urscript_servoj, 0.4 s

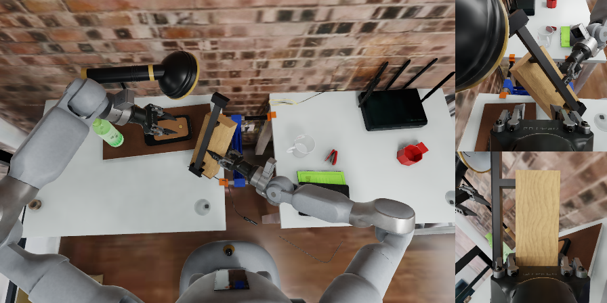R joints -16 47 -68 95 100 23 -10, 511 46 139, 60 79 -10, 56 -50 -65, 60. L joints 143 34 -99 -79 -53 15 66, 547 168 282, 6 -64 -76, -100 -6 -3, 45. Camera 168 5 1148, 31 -1 -95, -4 -100 0
servoj([-0.2705, 0.8117, -1.1864, 1.6542, 1.7384, 0.3981, -0.1787]) # right
rq_move(105) # right
servoj([2.4950, 0.5953, -1.7266, -1.3715, -0.9272, 0.2619, 1.1572]) # left
rq_move(142) # left

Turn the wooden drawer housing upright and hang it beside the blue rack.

servoj([-0.4959, 1.0306, -1.1673, 1.6871, 2.0725, 0.5521, -0.2104]) # right
rq_move(207) # right
rq_move(140) # left
